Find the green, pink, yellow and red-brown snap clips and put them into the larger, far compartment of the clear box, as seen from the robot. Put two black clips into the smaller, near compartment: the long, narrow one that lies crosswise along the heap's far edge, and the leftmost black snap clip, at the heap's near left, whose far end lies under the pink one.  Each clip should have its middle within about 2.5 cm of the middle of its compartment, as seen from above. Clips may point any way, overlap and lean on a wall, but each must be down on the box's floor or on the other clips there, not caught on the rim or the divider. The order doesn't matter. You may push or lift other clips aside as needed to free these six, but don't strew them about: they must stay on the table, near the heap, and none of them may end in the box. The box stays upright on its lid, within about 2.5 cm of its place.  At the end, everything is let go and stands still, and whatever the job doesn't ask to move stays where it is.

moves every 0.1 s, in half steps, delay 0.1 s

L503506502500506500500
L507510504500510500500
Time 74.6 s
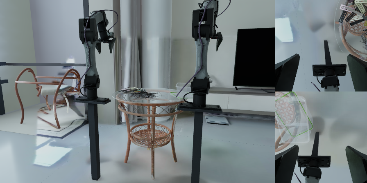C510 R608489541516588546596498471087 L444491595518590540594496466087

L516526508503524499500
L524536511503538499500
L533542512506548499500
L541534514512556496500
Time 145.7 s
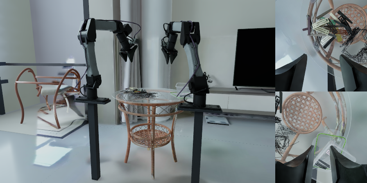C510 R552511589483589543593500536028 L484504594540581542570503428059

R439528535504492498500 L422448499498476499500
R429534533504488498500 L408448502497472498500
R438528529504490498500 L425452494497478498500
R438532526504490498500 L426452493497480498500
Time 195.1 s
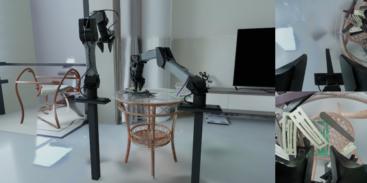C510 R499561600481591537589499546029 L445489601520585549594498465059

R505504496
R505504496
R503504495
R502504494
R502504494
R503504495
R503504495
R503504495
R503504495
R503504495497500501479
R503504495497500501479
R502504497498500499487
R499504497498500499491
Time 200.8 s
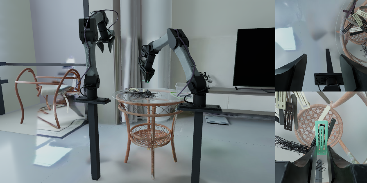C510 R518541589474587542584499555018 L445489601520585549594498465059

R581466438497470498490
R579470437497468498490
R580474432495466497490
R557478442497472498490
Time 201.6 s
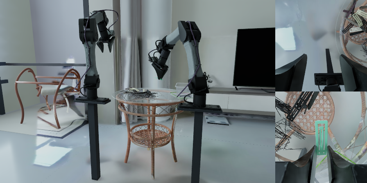C510 R541536578467588533568498573018 L445489601520585549594498465059

R557486434494474498490
R559490431494470498490
R573494424491468499490
R557492434491476499490
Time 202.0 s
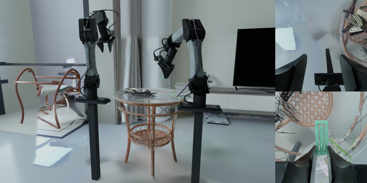C510 R552534573465589530560497580018 L445489601520585549594498465059

R553492432493474500490
R554496428491470499490
R565500421491466499490
R553498432491474499490
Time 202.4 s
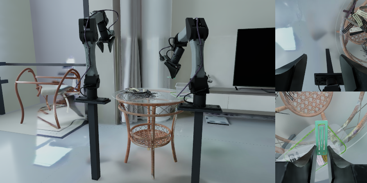C510 R563534569463589526552497586018 L445489601520585549594498465059

R548498429491472499490
R549498424490470501490
R560500418490466501490
R548498426490474501490
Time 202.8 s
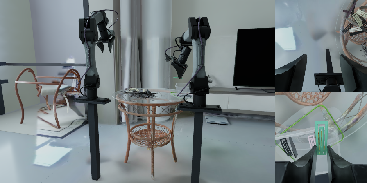C510 R575534564463590521542496591018 L445489601520585549594498465059

R540514428490474501490
R536528426489472502490
R523524431490476505490
R514542442491484503490
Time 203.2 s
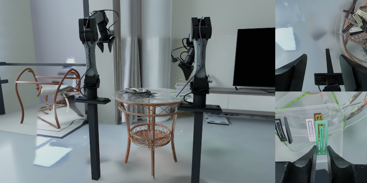C510 R584537559463591516533497594018 L445489601520585549594498465059

R493554455492486505490
R487560461494490506490
R487552480500494504490
R489544491
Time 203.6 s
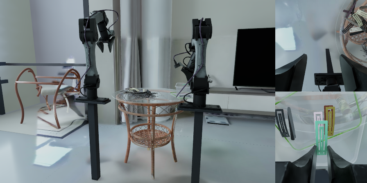C510 R585545554462592511528500596018 L445489601520585549594498465059

R489542491
R489540488
R488536485497498505490
R489532484494498506490
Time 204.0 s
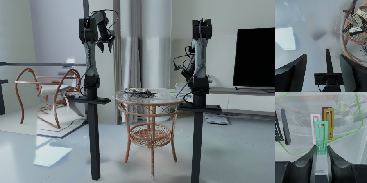C510 R585550555462592514528497596018 L445489601520585549594498465059

R488532482494500506490
R487534480493500507490
R486536477491500506490
R486532477491500506490
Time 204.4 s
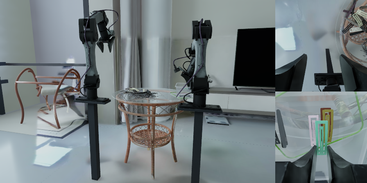C510 R585552556462592514528496596018 L445489601520585549594498465059

R486530477491500506490
R487524475491500506490
R487520475491500506490
R486518474491500506490
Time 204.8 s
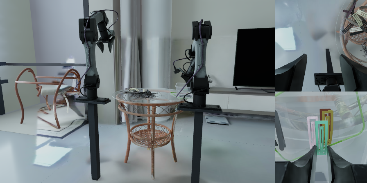C510 R585554556462592515528496596018 L445489601520585549594498465059

R486518474491500506490
R487518472491500506490
R488514478492500505490
R492506487495500504490
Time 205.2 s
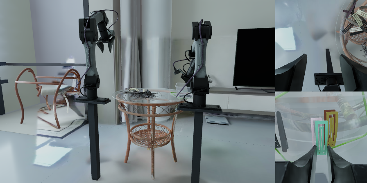C510 R584556554461591512528499596018 L445489601520585549594498465059

R494502494
R496500495
R497502493
R499502494
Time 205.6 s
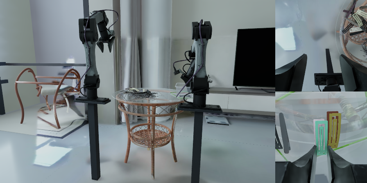C510 R584556554460591512528499596018 L445489601520585549594498465059

R499502494
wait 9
R499500497498500499514
R499500497498500499507
hold
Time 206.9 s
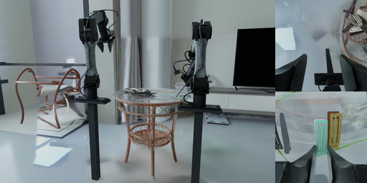C510 R584556553460591512528500596028 L445489601520585549594498465059

hold
hold
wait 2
R503486499
R503472499
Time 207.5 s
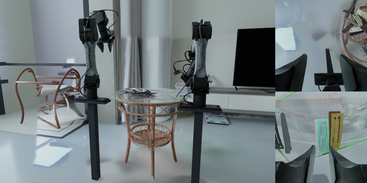C510 R583556553460591511528501596025 L445489601520585549594498465059

R503438502
R503404509
R504376517510500499500
R501364510511500502500
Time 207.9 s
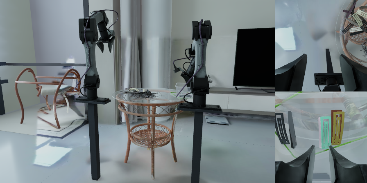C510 R584548553459591509528503596025 L445489601520585549594498465059

R494370506515500510535
R487378506517500518535
R484392506520500525522
R481396511525500528500
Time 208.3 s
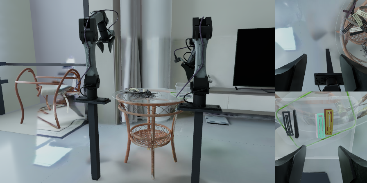C510 R583533555455588512529501596060 L445489601520585549594498465059

R480410513525498524500
R482422512526498519500
R486438510521498511500
R492448509519498508500
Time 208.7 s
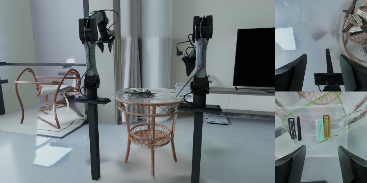C510 R581527556446583516530501595060 L445489601520585549594498465059

R495454511518498505500
R498456511518498502500
R500458512519498500500
R500458512519498500500
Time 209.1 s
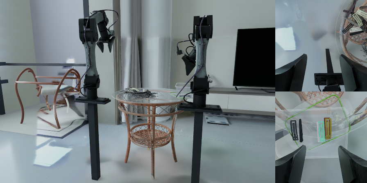C510 R581526556445582517530500595060 L445489601520585549594498465059

R499464509516498501500
R498476506512498500500
R500492504
hold
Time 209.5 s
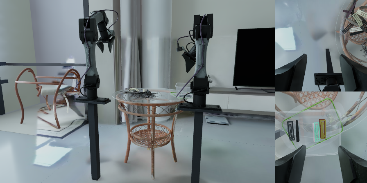C510 R580521557445580523529493595060 L445489601520585549594498465059

hold
hold
hold
hold
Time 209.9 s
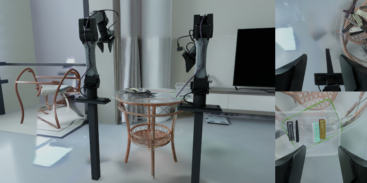C510 R580521557445580523529493596060 L445489601520585549594498465059

hold
hold
hold
hold
